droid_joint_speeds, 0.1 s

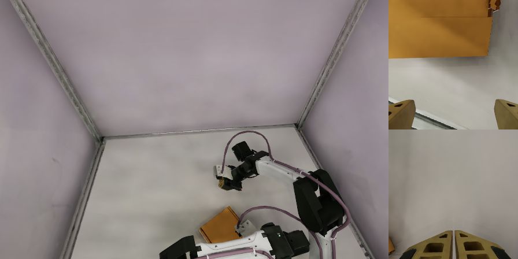R joints 21 118 83 -39 -36 -63, 373 -57 68, 0 63 -78, 100 -3 -1, 0. L joints -80 131 114 -72 -12 -111, 114 -132 79, 21 1 -98, 51 -85 10, 66. Camera -41 63 884, 68 -2 -73, -7 -100 -3

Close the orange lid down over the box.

[0.00, 0.00, 0.00, 0.00, 0.00, 0.00, 1.00, 0.01, -0.01, 0.00, 0.01, 0.01, -0.01, 0.29]
